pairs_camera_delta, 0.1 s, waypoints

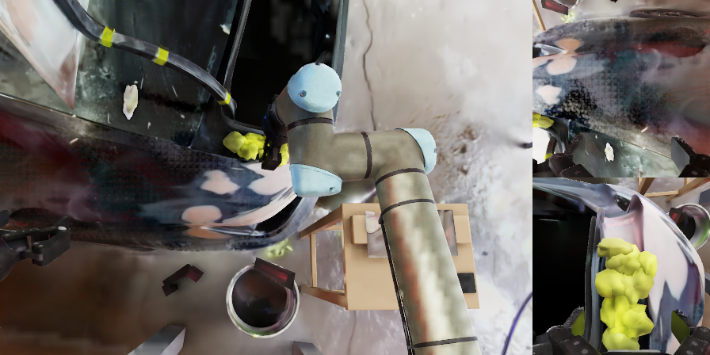R -3 -80 881, -25 18 95, -9 97 -21, 88. L -351 64 603, 1 -28 96, -99 -13 -3, 87. Camera 2003, 6 -23 -97

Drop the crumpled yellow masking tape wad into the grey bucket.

R: position x=-13 y=+5 z=+44 rotation rx=-0.1 ry=-0.2 rz=-0.5
